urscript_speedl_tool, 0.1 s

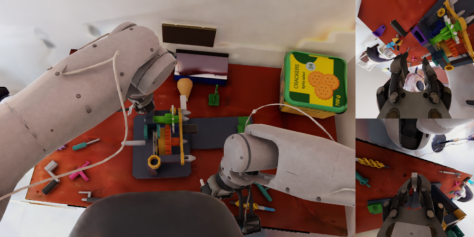R 86 739 62, -25 92 -30, -93 -32 -19, 13. L -106 602 276, -19 97 13, 75 22 -62, 33. Camera 852, 0 93 37, 100 0 0

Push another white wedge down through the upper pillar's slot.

speedl(in_tool([0.005, 0.032, -0.050, -0.17, 0.20, 0.44]), a=5) # right
rq_move(255) # right
speedl(in_tool([-0.111, -0.065, 0.046, 0.08, -0.13, 0.44]), a=5) # left
rq_move(174) # left
